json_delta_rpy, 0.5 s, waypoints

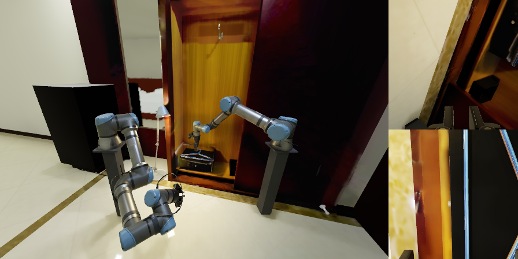R 464 -21 397, 0 0 -100, 96 -28 0, 87. L -234 100 444, 67 -42 -61, 71 15 69, 18. Camera -946 57 1168, 93 -3 -35, -3 -100 2

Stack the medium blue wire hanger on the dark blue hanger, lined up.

{"done": true}
